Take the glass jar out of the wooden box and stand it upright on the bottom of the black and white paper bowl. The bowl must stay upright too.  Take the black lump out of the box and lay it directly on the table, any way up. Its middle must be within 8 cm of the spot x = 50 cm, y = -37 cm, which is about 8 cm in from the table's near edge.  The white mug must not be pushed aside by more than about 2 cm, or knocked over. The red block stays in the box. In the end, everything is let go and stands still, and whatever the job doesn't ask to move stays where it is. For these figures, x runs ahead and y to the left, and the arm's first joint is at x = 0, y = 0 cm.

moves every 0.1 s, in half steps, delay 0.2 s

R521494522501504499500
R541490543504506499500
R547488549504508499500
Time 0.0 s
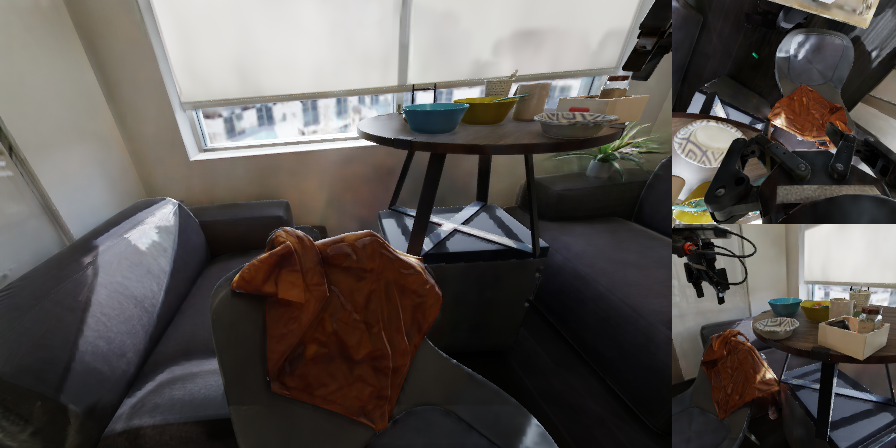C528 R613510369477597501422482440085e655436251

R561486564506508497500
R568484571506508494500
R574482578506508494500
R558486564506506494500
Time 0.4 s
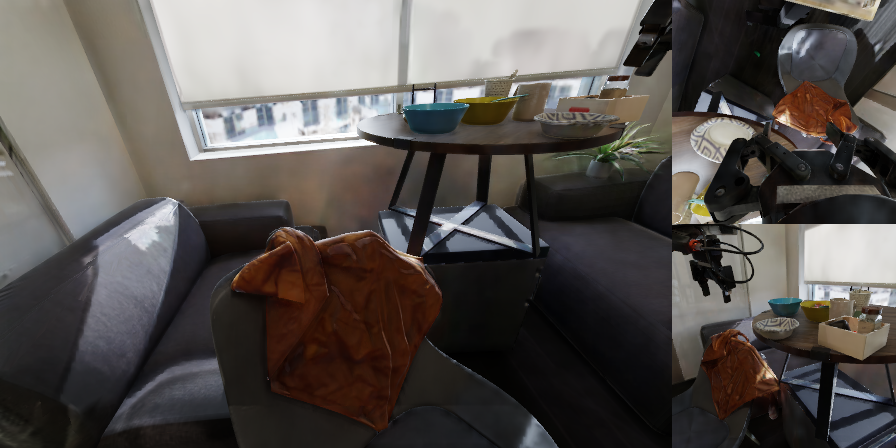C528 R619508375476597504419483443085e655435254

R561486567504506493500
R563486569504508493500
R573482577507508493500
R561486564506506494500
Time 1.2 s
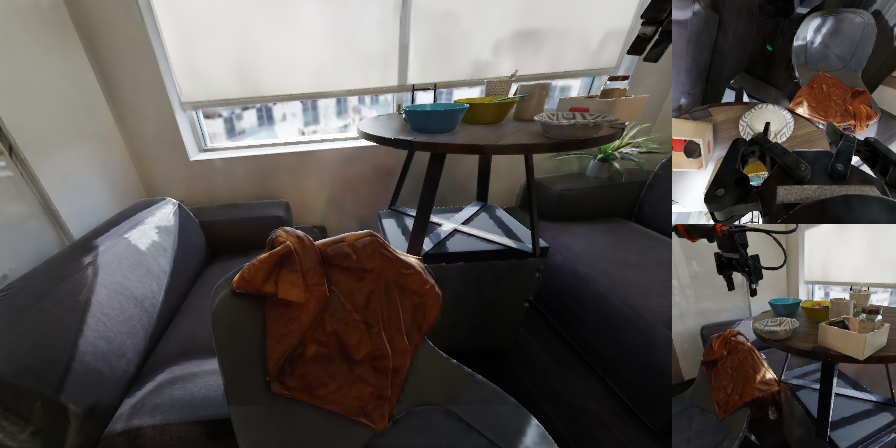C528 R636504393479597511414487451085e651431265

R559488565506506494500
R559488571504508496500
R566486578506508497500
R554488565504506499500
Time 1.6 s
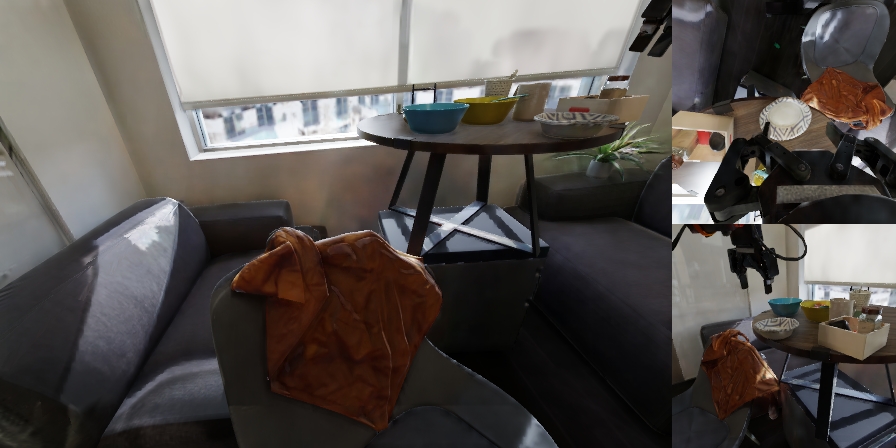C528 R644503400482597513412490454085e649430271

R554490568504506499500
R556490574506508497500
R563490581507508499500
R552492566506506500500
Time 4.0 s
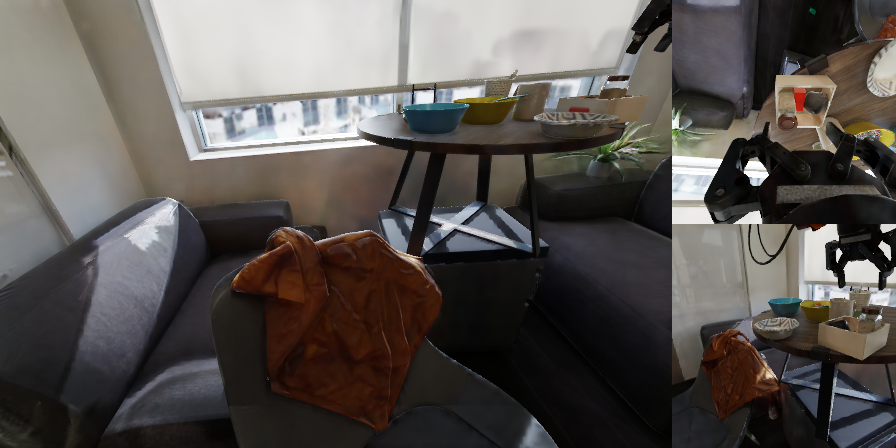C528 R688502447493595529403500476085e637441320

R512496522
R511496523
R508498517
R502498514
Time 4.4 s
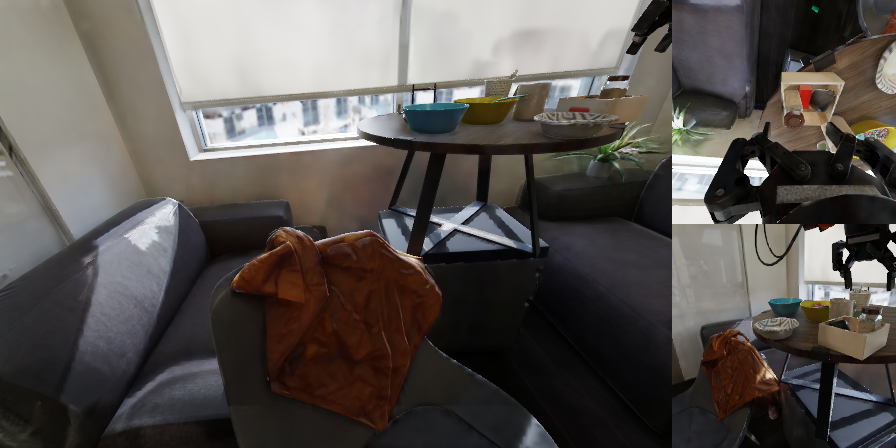C528 R690502449494595530403501477085e638443322

R498498510
R496496507
R494496506
R494496506
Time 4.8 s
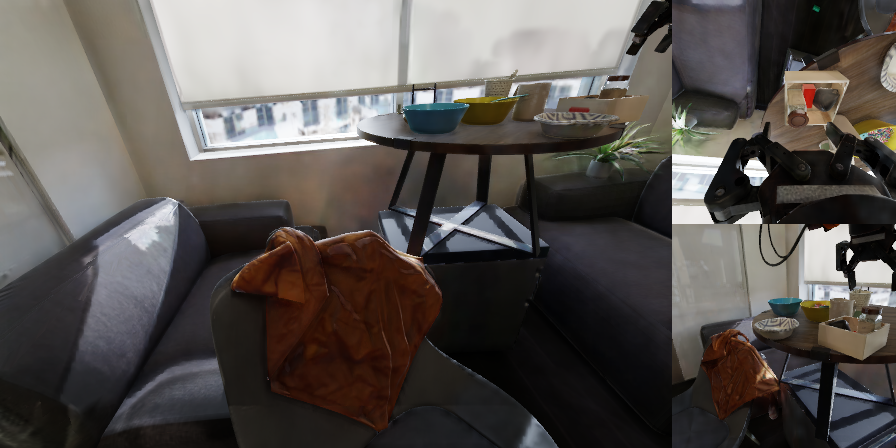C528 R691502450494595529403501477085e638444324

R497496506
R498498504
hold
hold
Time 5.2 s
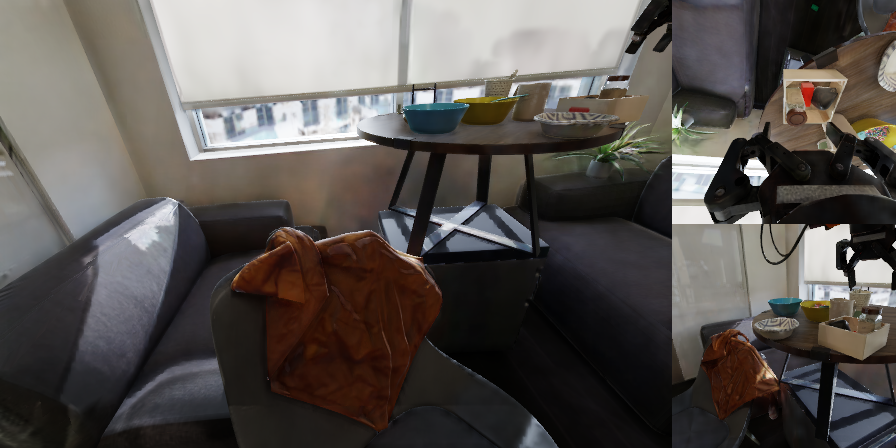C528 R691501450492595530403500476085e639444324

hold
hold
hold
hold
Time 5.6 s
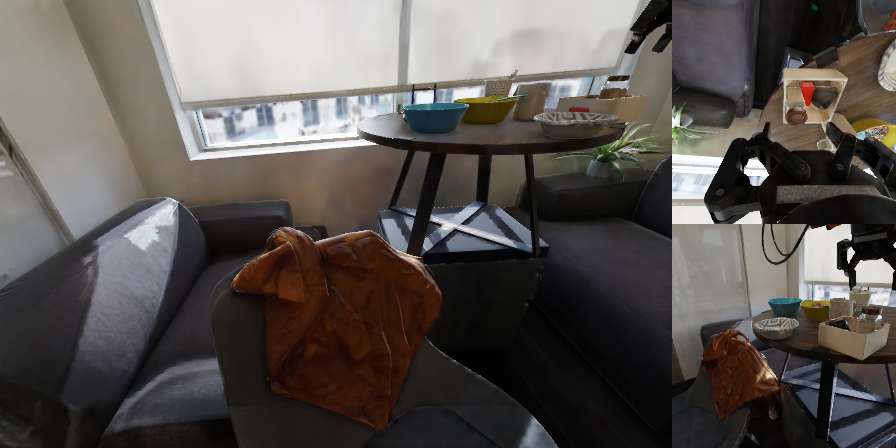C528 R690502451492595529403500475085e639445325

R493520513500502500490
R485538525500502500490
R487540527500502500493
R489546529501502499487
R495542530503504497487
R498536527504504496490
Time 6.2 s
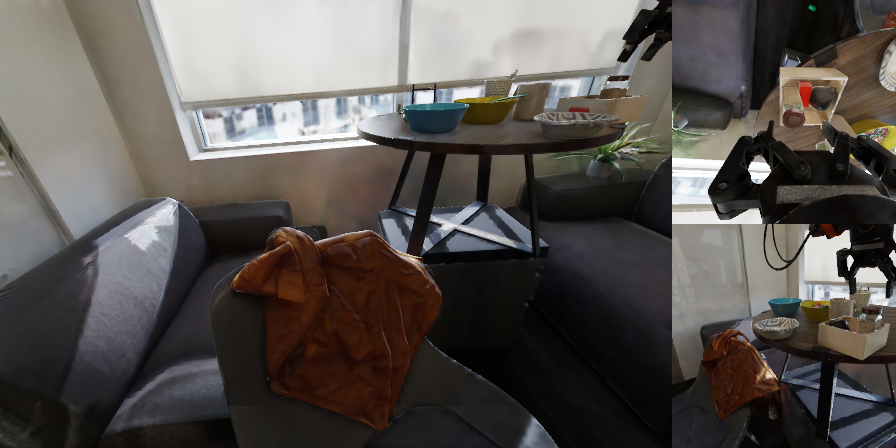C528 R688507453491596528403498475071e638446327

R501526521503504497500
R502522514
R504520510504504499500
R505518509504504499500
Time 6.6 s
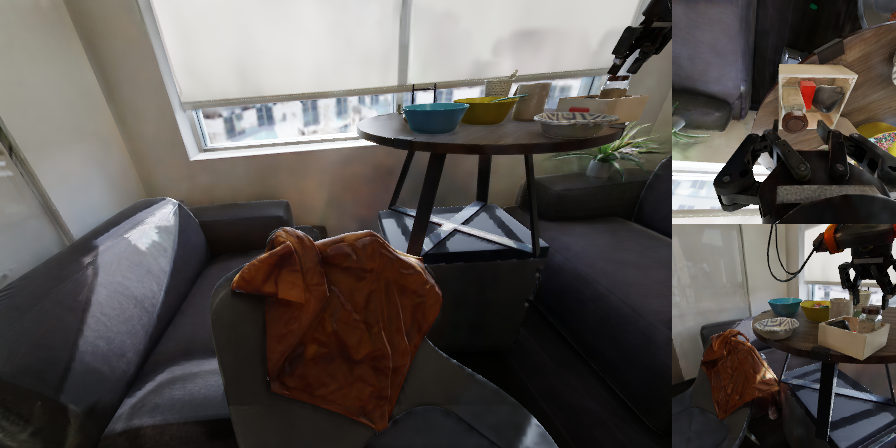C528 R687512455492596527403499475061e638448329

R504520507504504499500
R503522506
R501522504
R503518503
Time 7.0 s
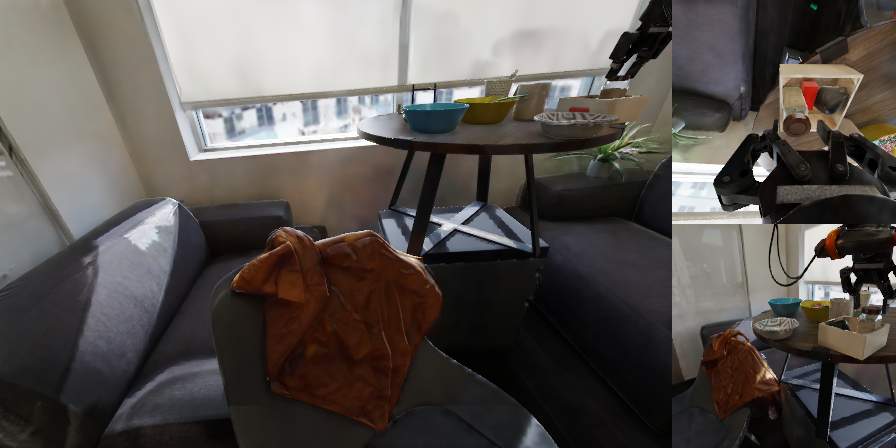C528 R687515456492596527403499475061e638449330

R501512501
R501508501504502499490
R501504501506502500491
R501504501506502500460
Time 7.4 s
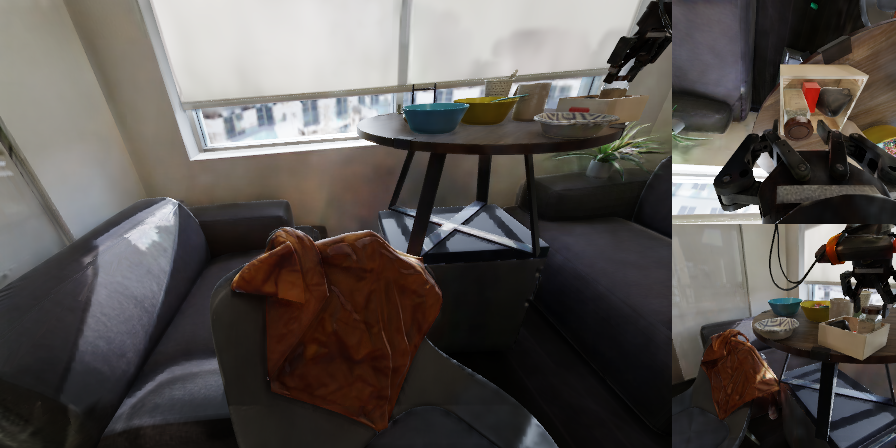C528 R687516456492596527403499476058e637449331

R501506501504502499460
R499504499504500499460
R496504496503500500460
R497504494501500499460
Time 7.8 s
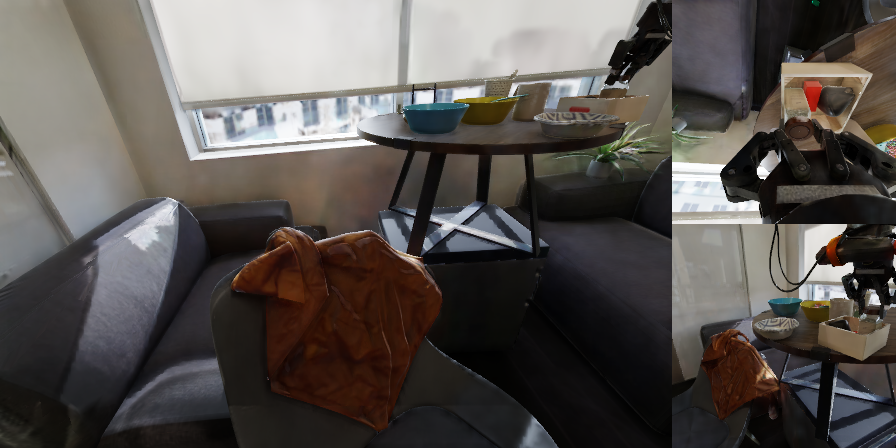C528 R688516457493595529403500476044e637449330

R497504494500500500460
R497504494
R497504494
R496504496
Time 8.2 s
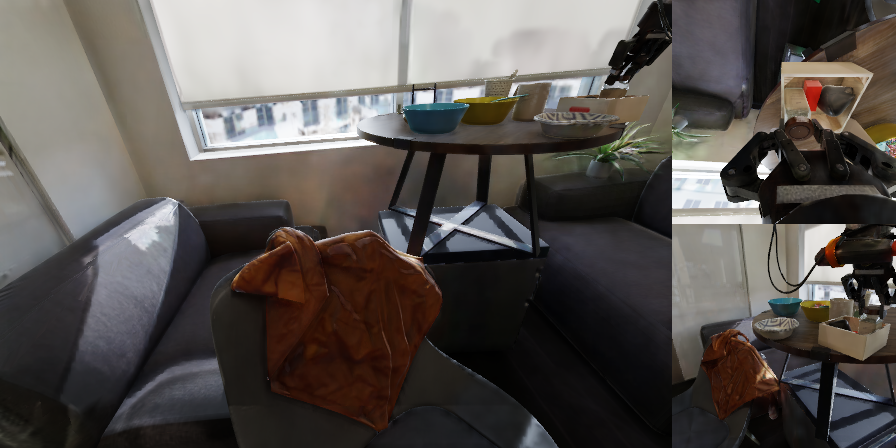C528 R688516457493595531403500477044e637448330

R496504496
R497504497
R497504497
R499504496
R499504496
R499504496
R499504496
R499486496
R500468494
R499442496
R500416497
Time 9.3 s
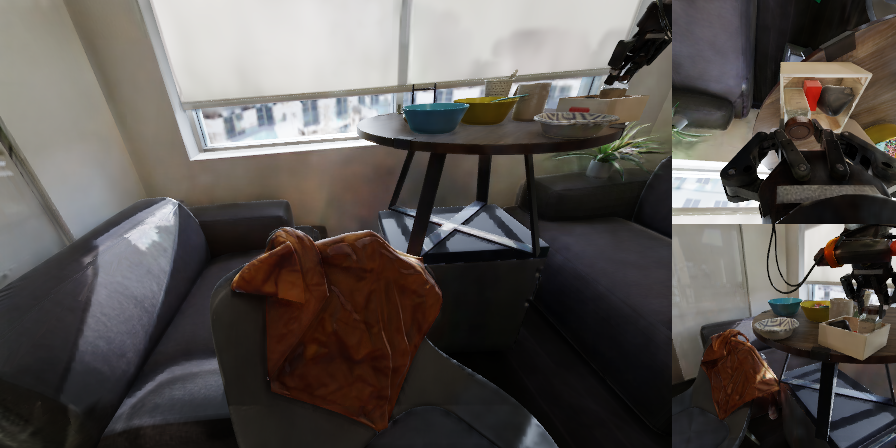C528 R687516456492595530403500476044e637448329

R496374498
R493340498
R472358482504494499490
R454390466504482499490
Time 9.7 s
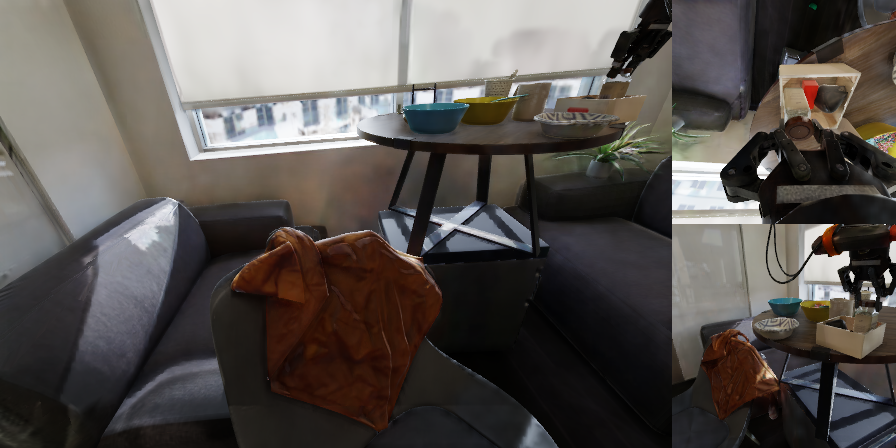C528 R684505454491596528403499474044e637446327

R449426458504478499490
R439456450504474499490
R434472442504470499490
R429478437506470500490
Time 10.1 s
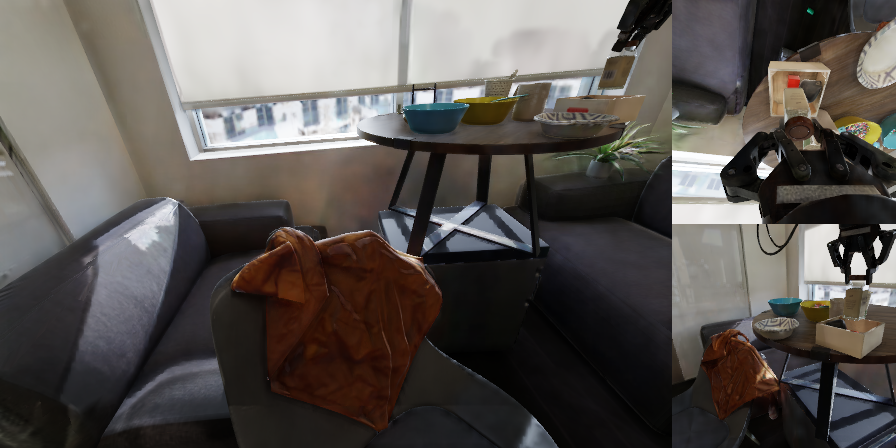C528 R677497450489596526406499465044e637442321

R446474452507476502490
R446472455510476502490
R445470453511474500490
R440472449511472500490
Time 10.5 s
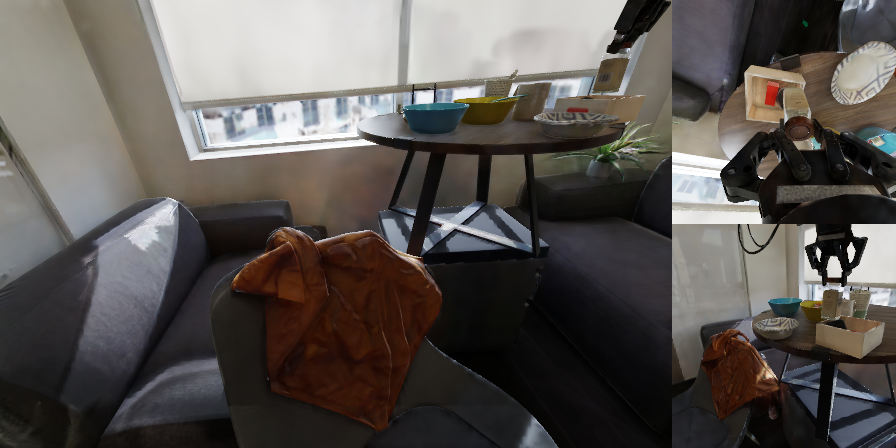C528 R666499441485596522412497452044e636437312

R451468461513478502490
R450468459513478502490
R450468456513478502490
R443470452513474499490
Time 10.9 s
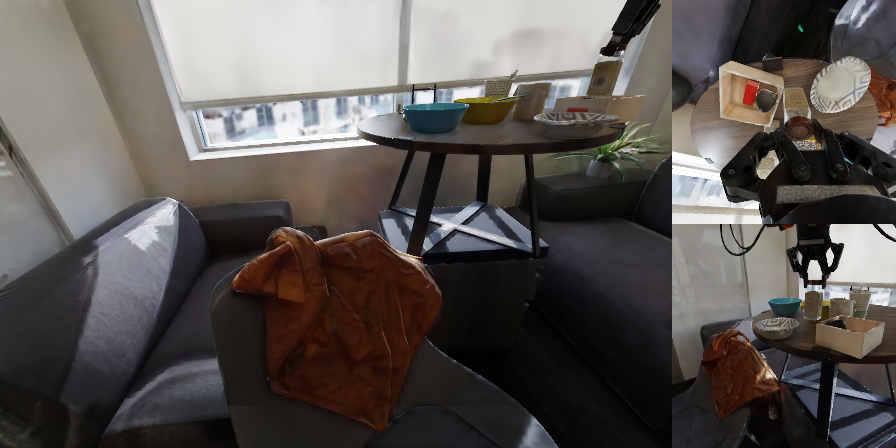C528 R656500433481596519420496440044e637433304

R457466464513480499490
R454466464514480500490
R454466464513478502490
R454468461513478502490
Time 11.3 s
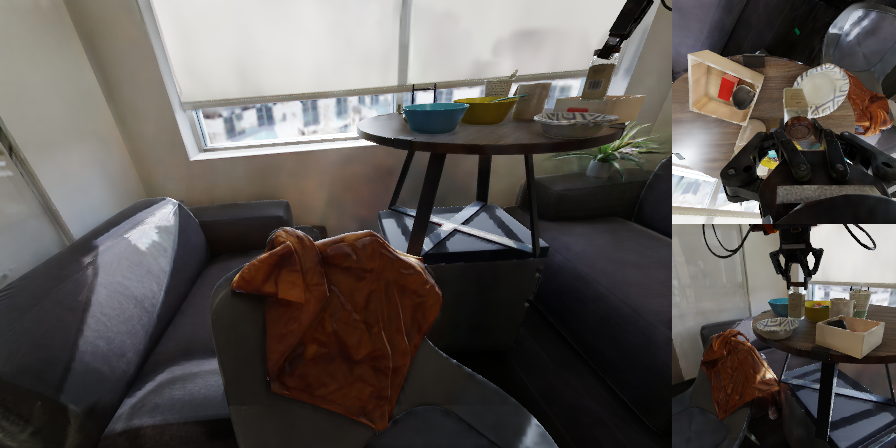C528 R646501425479596516429496430044e639431295

R461466468513482502490
R472474477513486499490
R483480488513490499490
R493486496513494499490
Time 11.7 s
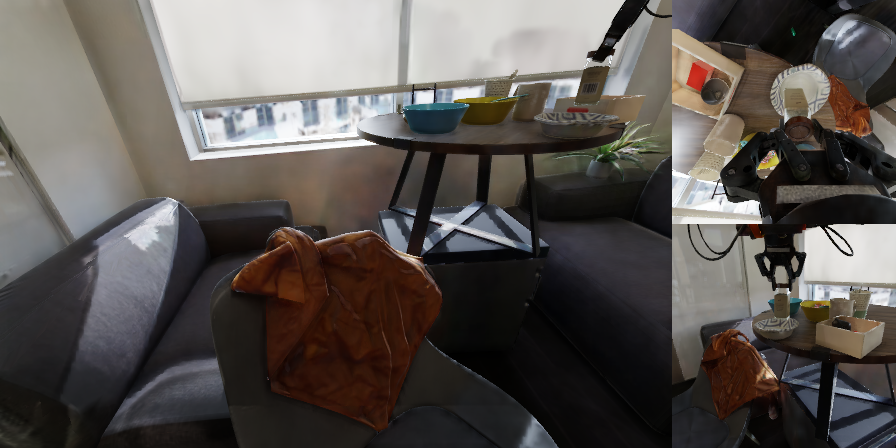C528 R636502417475596513439495421044e641430289

R500486503513496499490
R504482507513498499490
R505476511513500502490
R507474513513500502490
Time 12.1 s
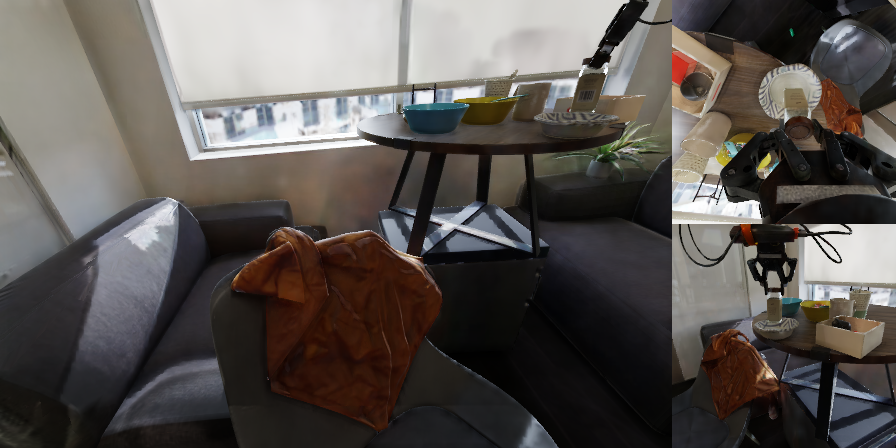C528 R633506414475596512443496418044e642429286

R507472513513500502490
R505472514511500500490
R508468517511502500490
R509464521513504499490
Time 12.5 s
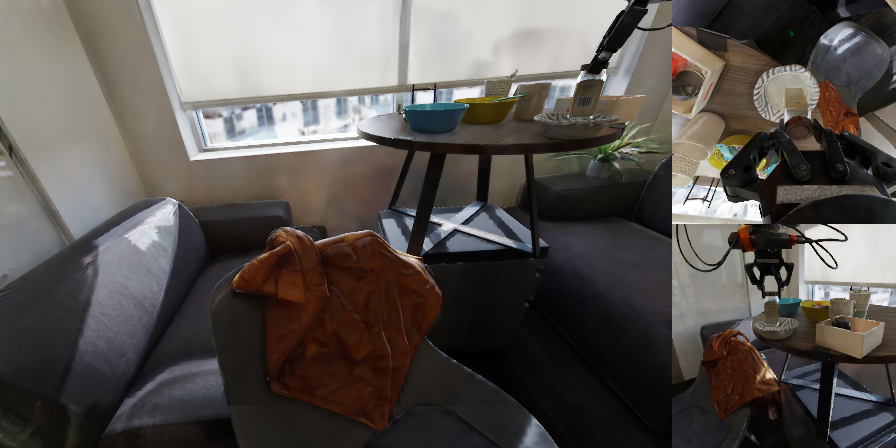C528 R632508412474596511445495417044e642429285

R515462524514506500490
R518460524514506500490
R518458524511506500490
R518458524511506500490
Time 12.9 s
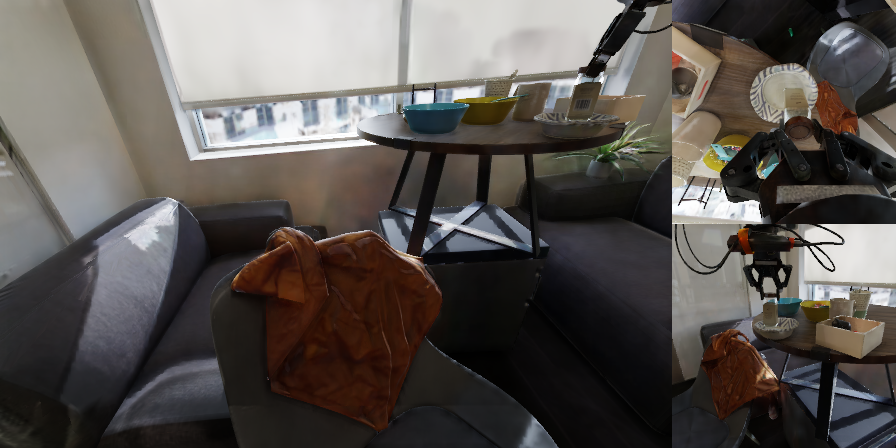C528 R631509412474596512446496416044e642429284

R518462522508506500490
R517472517506504500490
R514484512
R507496507
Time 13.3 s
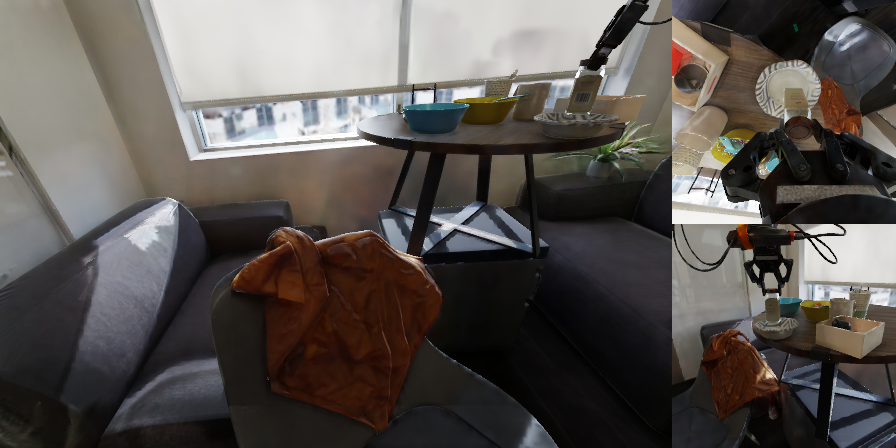C528 R632504414474595517445499417044e643429283

R501504504
R499506501
R499506501
R499506501
